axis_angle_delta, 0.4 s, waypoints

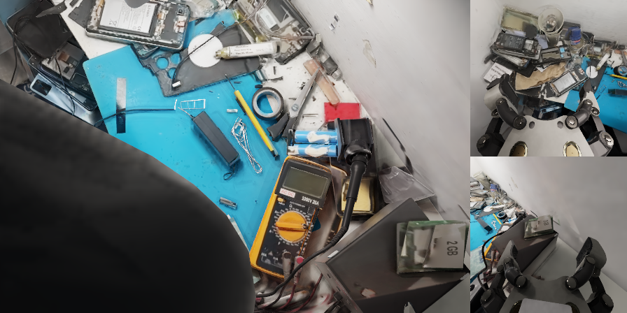R 251 -345 187, 93 25 -28, 26 -97 1, 121. L 446 347 187, 76 -22 -62, -26 -96 1, 121. Camera 182 -65 934, 14 8 -99, 48 -88 0

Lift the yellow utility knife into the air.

right position: 2.2 2.3 0.0; rotation: -0.53 0.64 0.55 5.8; gripper: 6.7
left position: -1.7 -3.2 -1.0; rotation: -0.38 -0.38 -0.84 7.2; gripper: 6.7
